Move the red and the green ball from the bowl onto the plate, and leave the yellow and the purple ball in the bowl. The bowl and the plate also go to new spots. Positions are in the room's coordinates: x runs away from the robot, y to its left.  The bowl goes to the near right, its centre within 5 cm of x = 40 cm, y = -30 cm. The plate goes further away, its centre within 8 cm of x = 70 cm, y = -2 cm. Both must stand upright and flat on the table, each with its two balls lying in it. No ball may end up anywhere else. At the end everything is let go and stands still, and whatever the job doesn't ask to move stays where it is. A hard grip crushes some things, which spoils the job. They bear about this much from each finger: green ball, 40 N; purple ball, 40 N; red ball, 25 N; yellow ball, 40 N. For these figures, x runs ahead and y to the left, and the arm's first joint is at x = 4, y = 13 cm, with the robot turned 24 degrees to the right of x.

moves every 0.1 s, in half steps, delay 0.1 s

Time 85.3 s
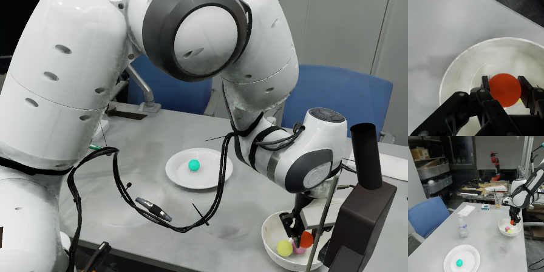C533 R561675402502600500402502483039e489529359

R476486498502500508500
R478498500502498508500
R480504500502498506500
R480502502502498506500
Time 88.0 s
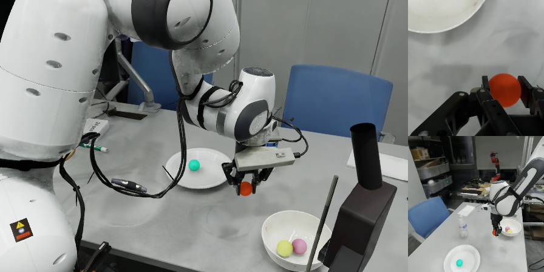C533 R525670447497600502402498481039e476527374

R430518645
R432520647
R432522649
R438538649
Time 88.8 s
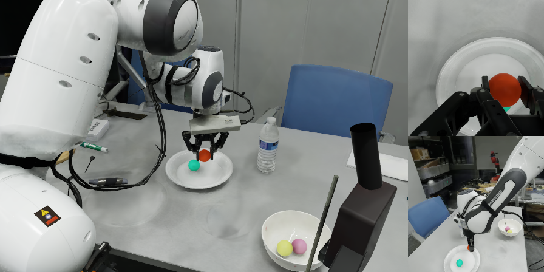C533 R500673483496600502402497481039e471538392

R519636538498504494500
R526606528500502492500
R526580526502502490500
R520550518502502490513
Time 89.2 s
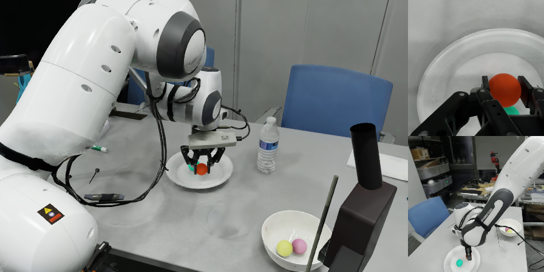C533 R499689486495600499402495482039e474549400

R512532512502502490513
R510524510502502490510
R510522510502502490500
R512522510502502490500
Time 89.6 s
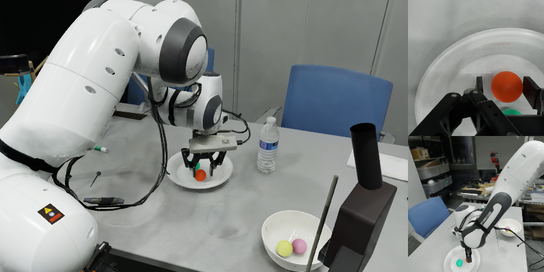C533 R500692487495600499402495482052e474551401

R512522508502502490500
R512522508502502490500
R508522508502500492500
R504518506
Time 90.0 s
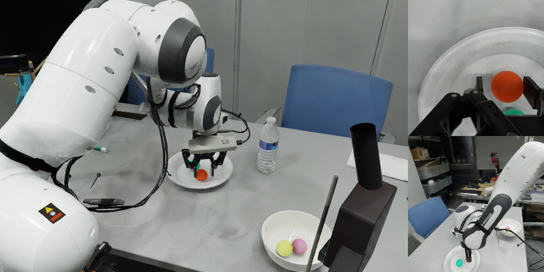C533 R501693487498600500402498482052e474552401

R504510504
R504502504
R504498504
R504496504
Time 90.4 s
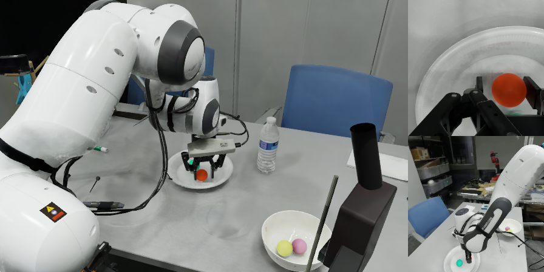C533 R501695488499600500402499482052e473553402

hold
hold
hold
R498502496
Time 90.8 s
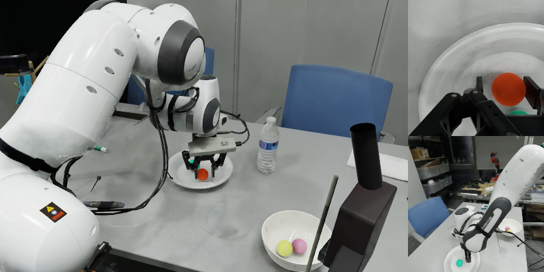C533 R501694488500600501402500482052e473552402

R498500496
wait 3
R496486492
R494474486
R494436486
R494400484
R492370486
R490354486
R488378482
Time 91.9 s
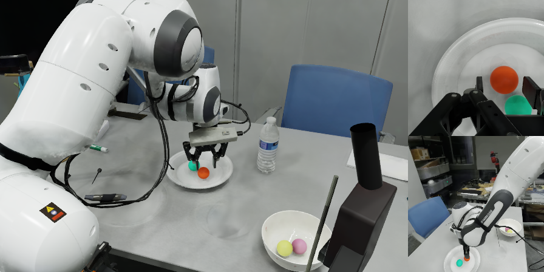C533 R503684490501600501402501482052e472547400

R486408480498502506500
R482448476498500506500
R482476476498500508500
R482492478498500508500
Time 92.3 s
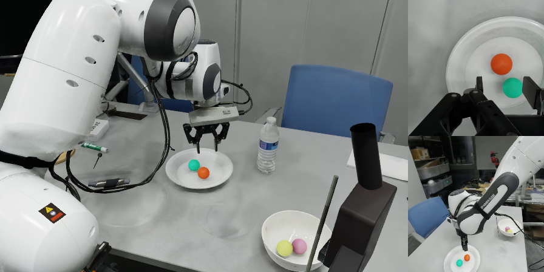C533 R503670490502600501402503482052e470540395

R482494482498500508500
R482492484500500508500
R484490486500500508500
R486490486
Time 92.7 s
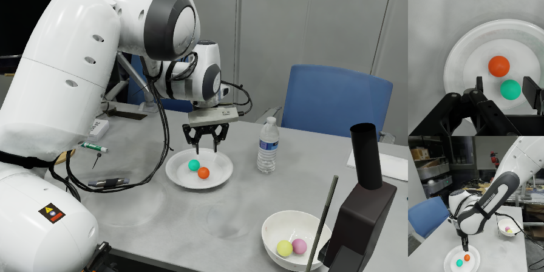C533 R503671489501600501401501483052e470539395

R492490488
R496492492
R498496496
hold
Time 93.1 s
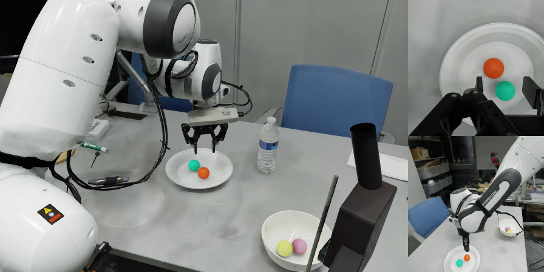C533 R501669488499600501402499483052e470538394

hold
hold
R502502504
R502502504
R502502504
R502502504
R502502504
R502502504
R502502504
R502502504
R502502504
R502502504
R502502504
R502502504
R502502504
R502502504
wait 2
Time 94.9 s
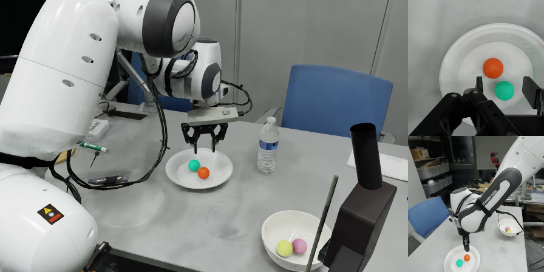C533 R501669488499600501402499483052e470538394

hold
hold
hold
hold
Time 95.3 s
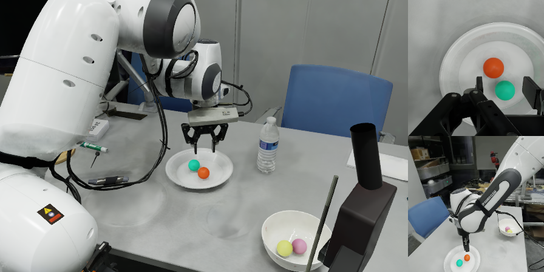C533 R501669488498600501402499483052e470538394

hold
hold
hold
hold
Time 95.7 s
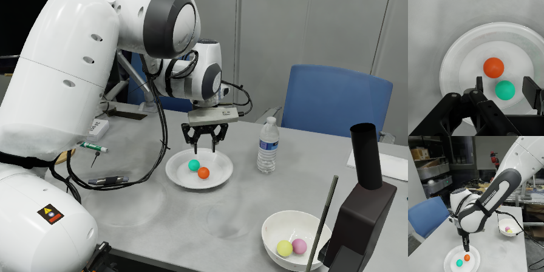C533 R501669488498600501402499483052e470538394

done
